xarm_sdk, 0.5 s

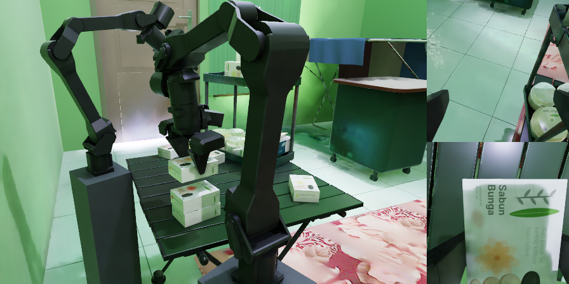R 61 -71 120, 12 -2 -99, -15 -99 0, 58. L 353 311 297, 80 0 -60, 1 -100 1, 85. Camera -328 -551 373, 65 69 -31, 73 -69 0
right.set_servo_cartesian([61.1, -71.3, 119.6, 180.0, -7.3, -8.8])
right.set_gripper_position(578)
left.set_servo_cartesian([353.4, 311.4, 296.9, 179.2, -53.2, 1.3])
left.set_gripper_position(839)

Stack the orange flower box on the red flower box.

right.set_servo_cartesian([52.5, -86.3, 106.1, 180.4, -7.3, -9.5])
right.set_gripper_position(515)
left.set_servo_cartesian([353.5, 311.4, 297.0, 179.1, -53.2, 1.4])
